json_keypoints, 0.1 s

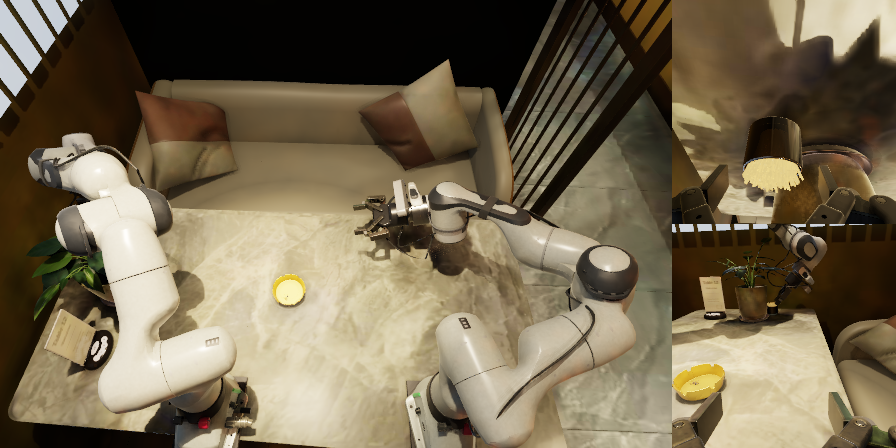R 503 -68 143, -3 97 -23, 100 3 0, 88. L 426 727 60, -64 -9 -76, 14 -99 0, 79. Camera -177 -13 1165, 54 0 -84, 2 -100 1
{"right": {"points": [507.3, -184.6, 170.0, 449.4, -69.6, 142.8, 557.1, -66.0, 142.5]}, "left": {"points": [503.1, 737.9, 151.3, 433.0, 678.1, 59.9, 419.5, 776.4, 59.7]}}

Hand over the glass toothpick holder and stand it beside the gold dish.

{"left": {"points": [490.7, 734.2, 144.5, 420.8, 674.1, 52.9, 407.3, 773.1, 52.7]}}
